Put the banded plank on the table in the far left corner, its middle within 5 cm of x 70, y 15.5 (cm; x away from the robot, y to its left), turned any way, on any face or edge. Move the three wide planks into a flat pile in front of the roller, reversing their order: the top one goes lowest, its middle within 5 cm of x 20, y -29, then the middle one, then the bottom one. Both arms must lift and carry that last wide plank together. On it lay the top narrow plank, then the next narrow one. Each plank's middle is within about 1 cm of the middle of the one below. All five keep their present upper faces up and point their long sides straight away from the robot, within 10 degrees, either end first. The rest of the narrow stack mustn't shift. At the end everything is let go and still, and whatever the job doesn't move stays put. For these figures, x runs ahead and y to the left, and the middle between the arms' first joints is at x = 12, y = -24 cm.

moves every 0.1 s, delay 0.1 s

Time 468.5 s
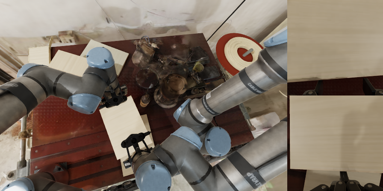C569 R512667240495599511591500542000 L483669302505599489409500458067

R508511484501504500500 L517512480499504500500
R508511485501504500500 L517512480499504500500
R508512485501504500500 L517513480499504500500
R509512486501505500500 L517513481499504500500
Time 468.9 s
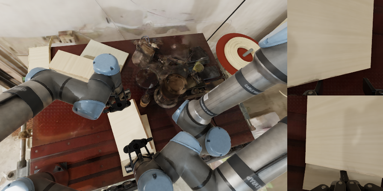C569 R513669236495599511592500539000 L487671298505599489408500461067

R509513486501505500500 L517514481499505500500
R509513486502505500500 L518514481499505500500
R509513486502504500500 L518514481499505500500
R508513486502504500500 L518514481499505500500
